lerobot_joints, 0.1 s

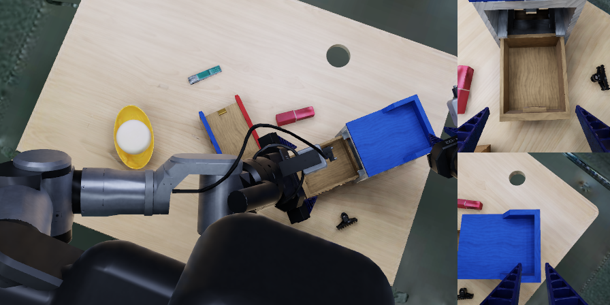R joints -35 -69 44 -101 -72 44 -98, 432 -245 197, 41 37 -83, 67 -74 0, 28. L joints -27 25 -64 -96 7 47 61, 307 -57 72, 42 -48 -77, -75 -66 0, 102. Camera 118 24 1226, 15 6 -99, 35 -94 0
{"right_j1.pos": -35.4, "right_j2.pos": -69.3, "right_j3.pos": 44.3, "right_j4.pos": -100.6, "right_j5.pos": -72.1, "right_j6.pos": 43.8, "right_j7.pos": -98.2, "right_grip.pos": 27, "left_j1.pos": -26.8, "left_j2.pos": 24.6, "left_j3.pos": -63.7, "left_j4.pos": -96.0, "left_j5.pos": 7.1, "left_j6.pos": 47.2, "left_j7.pos": 60.8, "left_grip.pos": 98}

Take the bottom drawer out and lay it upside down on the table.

{"right_j1.pos": -34.5, "right_j2.pos": -67.5, "right_j3.pos": 44.7, "right_j4.pos": -98.3, "right_j5.pos": -71.1, "right_j6.pos": 41.8, "right_j7.pos": -99.3, "right_grip.pos": 28, "left_j1.pos": -26.8, "left_j2.pos": 24.6, "left_j3.pos": -63.7, "left_j4.pos": -96.0, "left_j5.pos": 7.1, "left_j6.pos": 47.2, "left_j7.pos": 60.8, "left_grip.pos": 99}
